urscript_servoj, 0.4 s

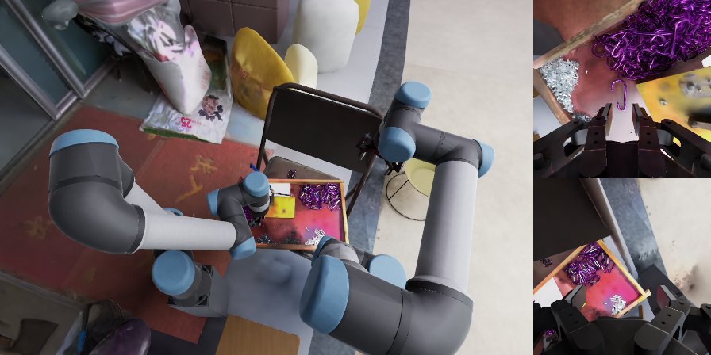R joints -204 -116 117 -89 -89 17, 328 -306 312, -2 2 -100, -66 -75 0, 85. L joints -248 -94 146 -142 -90 -130, 241 69 52, 0 0 -100, 88 -48 0, 25. Camera -176 13 1062, 52 3 -86, 2 -100 -2
servoj([-3.5619, -2.0267, 2.0367, -1.5526, -1.5608, 0.2961]) # right
rq_move(0) # right
servoj([-4.3333, -1.6397, 2.5457, -2.4776, -1.5681, -2.2662]) # left
rq_move(179) # left

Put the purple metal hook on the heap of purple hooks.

servoj([-4.3479, -1.6260, 2.5500, -2.4952, -1.5681, -2.3112]) # left
